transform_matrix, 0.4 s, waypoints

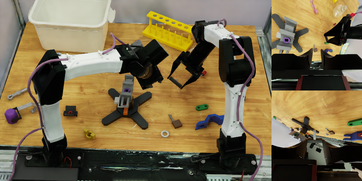R 297 -133 118, -14 49 -86, -50 -79 -37, 55. L 233 -42 184, 61 -21 -76, 26 -85 45, 30. Camera -668 0 1199, 64 2 -77, 3 -100 0
right matrix: 0.857 -0.496 -0.141 0.297 -0.374 -0.785 0.494 -0.133 -0.355 -0.370 -0.858 0.118; gripper: 0.055
left matrix: 0.743 0.264 0.614 0.233 0.477 -0.854 -0.210 -0.042 0.469 0.449 -0.761 0.184; gripper: 0.030

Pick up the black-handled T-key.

right matrix: 0.741 -0.651 -0.166 0.281 -0.443 -0.659 0.608 -0.128 -0.505 -0.377 -0.777 0.147; gripper: 0.015
left matrix: 0.673 0.346 0.654 0.236 0.591 -0.783 -0.193 -0.091 0.445 0.517 -0.732 0.195
